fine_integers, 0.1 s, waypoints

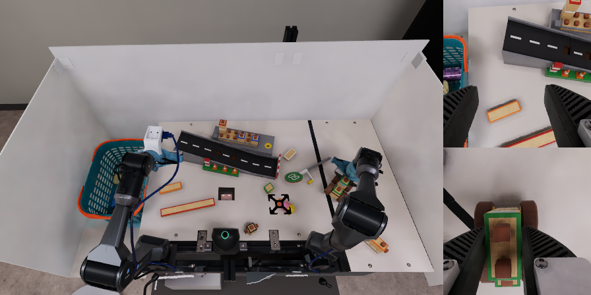R 260 -443 92, 20 -15 -97, -66 -75 -2, 31. L 279 250 256, 63 -7 -78, -9 -100 1, 68. Camera -196 35 1006, 56 2 -83, 0 -100 -2
25950,-44299,9198,28474,-10812,3755,3136,27948,25015,25626,29188,-1327,10374,6822

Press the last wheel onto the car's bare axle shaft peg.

25910,-44714,8997,28411,-10656,3788,0,28215,25320,25773,29255,-1389,10561,6966
